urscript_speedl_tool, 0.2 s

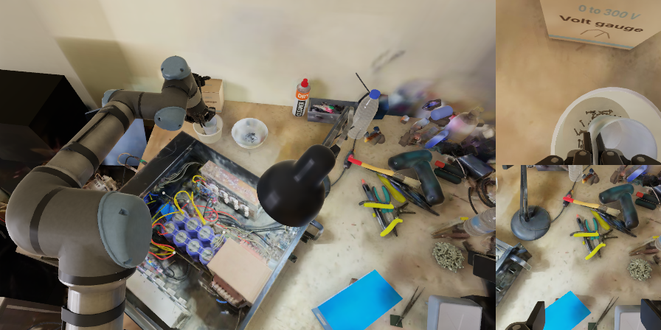R 379 428 99, 5 88 48, 99 0 -11, 88. L -169 801 683, 10 98 20, 99 -11 5, 6. Camera 865, 0 85 53, 100 0 0

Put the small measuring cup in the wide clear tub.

speedl(in_tool([0.000, 0.000, 0.000, 0.00, 0.00, 0.00]), a=5) # right
rq_move(0) # right
speedl(in_tool([-0.002, 0.001, 0.000, 0.00, 0.00, 0.00]), a=5) # left
rq_move(255) # left
